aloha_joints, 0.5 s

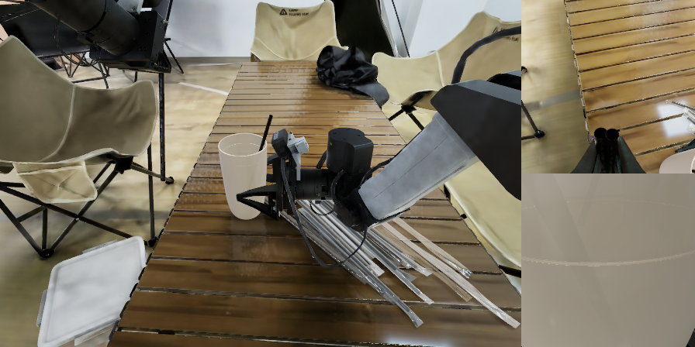R joints 30 145 80 59 -60 -3, 405 95 70, 0 100 -5, 100 0 -2, 78. L joints -8 91 85 -33 3 -1, 456 237 269, 75 -16 -64, -17 -98 4, 9. Camera 10 16 387, 80 11 -59, 12 -99 -2
[-0.142, 1.594, 1.482, -0.584, 0.049, -0.015, 0.09, 0.526, 2.525, 1.403, 1.034, -1.041, -0.059, 0.79]

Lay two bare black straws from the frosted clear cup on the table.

[-0.197, 1.866, 1.708, -0.829, -0.042, -0.096, 0.08, 0.526, 2.526, 1.405, 1.031, -1.054, -0.064, 0.73]
